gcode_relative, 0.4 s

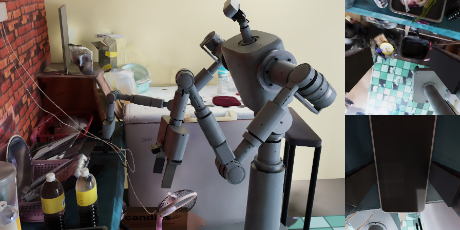R 657 -586 17, 12 -4 -99, -34 -94 0, 80. L 602 413 358, 24 1 -97, 0 -100 -1, 88. Base. Head -29 49. Camera 867 1395 930, -27 -90 -34, -96 29 0

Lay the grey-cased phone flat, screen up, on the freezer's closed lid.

T1 G91 G1 X-2.9 Y-0.4 Z2.2 A0.1 B0.4 C-0.2 S70.8
T2 G91 G1 X0.0 Y0.0 Z0.0 A0.0 B0.0 C0.0 S87.7
